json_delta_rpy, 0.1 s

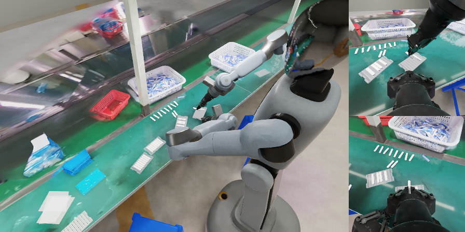R 501 -166 36, 45 9 -89, 19 -98 0, 8. L 441 -128 11, 68 -36 -64, -47 -88 -1, 0. Camera -13 731 1016, 43 -55 -72, -79 -61 0

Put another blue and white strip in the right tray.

{"right": {"position": {"x": -2.5, "y": -3.3, "z": -1.0}, "rotation": {"roll": -0.2, "pitch": -0.4, "yaw": 0.7}, "grip": 0.00}}
